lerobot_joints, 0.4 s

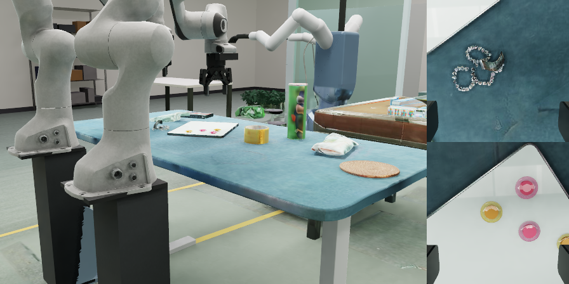R joints 25 28 7 -98 -4 127 80, 576 92 160, 0 0 -100, -100 3 0, 84. L joints 6 -17 0 -146 0 130 52, 422 290 227, 0 0 -100, -100 3 0, 85. Camera -483 -1158 326, 63 75 -22, 77 -64 0
{"right_j1.pos": 25.1, "right_j2.pos": 28.4, "right_j3.pos": 6.9, "right_j4.pos": -98.0, "right_j5.pos": -4.2, "right_j6.pos": 126.6, "right_j7.pos": 79.8, "right_grip.pos": 98, "left_j1.pos": 6.0, "left_j2.pos": -16.7, "left_j3.pos": -0.5, "left_j4.pos": -146.5, "left_j5.pos": 0.1, "left_j6.pos": 129.8, "left_j7.pos": 51.7, "left_grip.pos": 100}

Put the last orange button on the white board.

{"right_j1.pos": 24.9, "right_j2.pos": 27.1, "right_j3.pos": 7.0, "right_j4.pos": -97.1, "right_j5.pos": -3.4, "right_j6.pos": 123.6, "right_j7.pos": 79.3, "right_grip.pos": 100, "left_j1.pos": 6.0, "left_j2.pos": -16.7, "left_j3.pos": -0.5, "left_j4.pos": -146.5, "left_j5.pos": 0.1, "left_j6.pos": 129.8, "left_j7.pos": 51.7, "left_grip.pos": 100}
